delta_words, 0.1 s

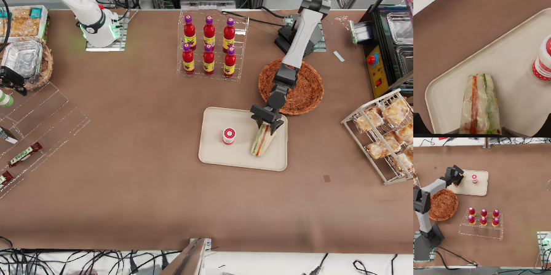R 239 980 376, -25 73 -64, -78 24 58, 53. Camera 1049, -1 94 33, 100 1 0

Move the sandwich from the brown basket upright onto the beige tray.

R right 4 up 34 away 10 tipnear 2 tipleft 1 open 1
